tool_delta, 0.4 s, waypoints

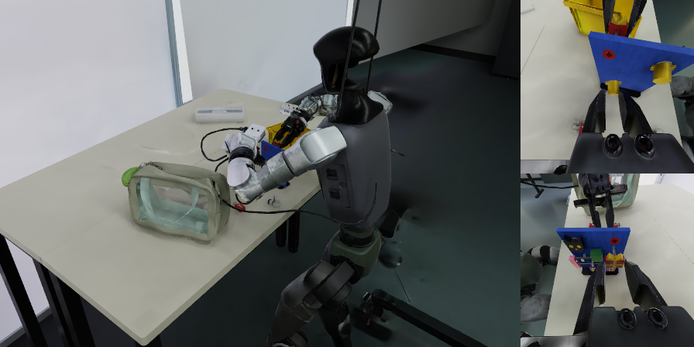R 60 660 1272, -63 47 -62, -70 0 71, 24. L 3 679 1196, 39 67 63, 85 1 -53, 14. Camera 760, 0 52 86, 100 0 0

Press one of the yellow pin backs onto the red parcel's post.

R500500500500500500484 L516494495488500509486
